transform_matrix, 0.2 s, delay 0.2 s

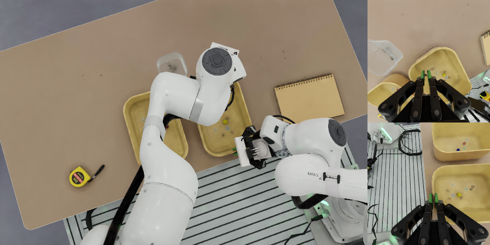R 270 -112 65, 12 57 -81, 99 -5 11, 5. L 469 -84 81, 0 -1 -100, -63 -77 0, 7. Camera 258 66 1251, 13 -4 -99, -33 -94 0
right matrix: -0.026 0.993 0.119 0.270 0.817 -0.047 0.575 -0.112 0.576 0.112 -0.809 0.065; gripper: 0.005
left matrix: 0.775 -0.632 0.002 0.469 -0.632 -0.775 -0.006 -0.084 0.006 0.004 -1.000 0.081; gripper: 0.007

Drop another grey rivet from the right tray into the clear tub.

right matrix: -0.027 0.993 0.119 0.270 0.818 -0.047 0.573 -0.112 0.575 0.113 -0.811 0.065; gripper: 0.000
left matrix: 0.548 -0.837 0.001 0.552 -0.837 -0.548 -0.003 -0.029 0.003 0.000 -1.000 0.109; gripper: 0.000
